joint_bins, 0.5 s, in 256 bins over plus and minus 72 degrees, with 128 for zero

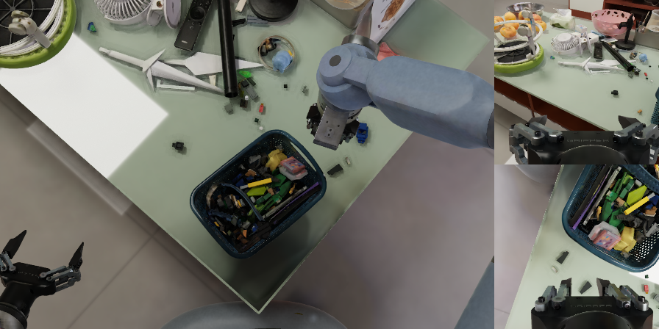R joints 48 60 -106 91 7 14 -51, 471 -166 133, -1 0 -100, 40 92 -1, 37. L joints 112 -78 -73 -136 -19 34 40, 292 333 206, 78 -22 -59, -25 -97 3, 103. Camera 127 4 1285, 25 -1 -97, -5 -100 0

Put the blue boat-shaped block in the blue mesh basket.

123 124 124 118 114 145 137 94 128 128 128 128 128 128 128 255
